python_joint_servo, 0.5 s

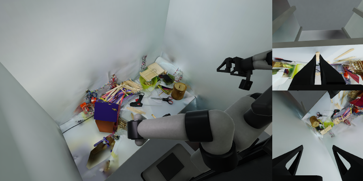R joints -139 130 -106 -141 -16 -44 -73, 200 -244 438, 57 2 -82, 46 82 34, 89. L joints -55 26 -114 -104 -77 27 -59, 304 22 20, 50 1 -87, -3 100 0, 9. Camera 23 432 955, 50 -37 -78, -58 -82 1
right.servo_j([-2.428, 2.275, -1.851, -2.459, -0.287, -0.760, -1.271])
right.gripper.move(0.089)
left.servo_j([-0.957, 0.459, -1.994, -1.820, -1.342, 0.477, -1.034])
left.gripper.move(0.009)

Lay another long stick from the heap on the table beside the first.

left.servo_j([-0.921, 0.461, -1.983, -1.801, -1.385, 0.458, -1.035])
left.gripper.move(0.024)
